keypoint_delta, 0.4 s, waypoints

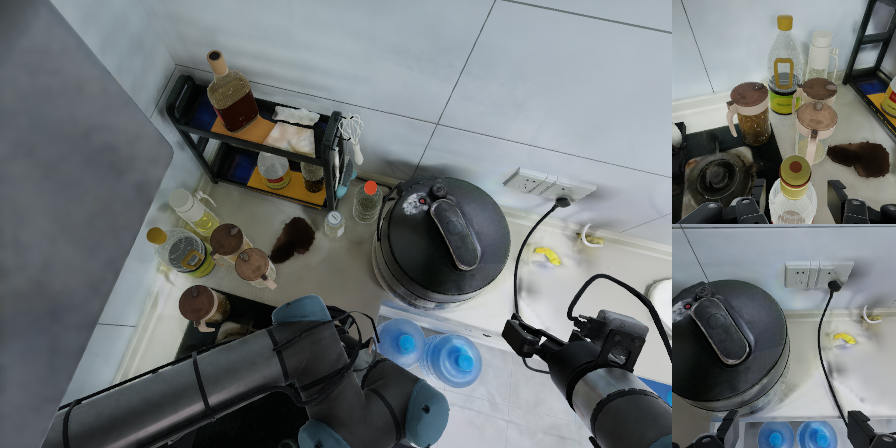R 325 593 21, 14 88 46, 96 -1 -28, 87. L -62 754 21, -59 71 38, 54 0 84, 55. Camera 1020, 0 95 31, 100 0 0

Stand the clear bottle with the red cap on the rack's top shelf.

L473531516498499497503499505
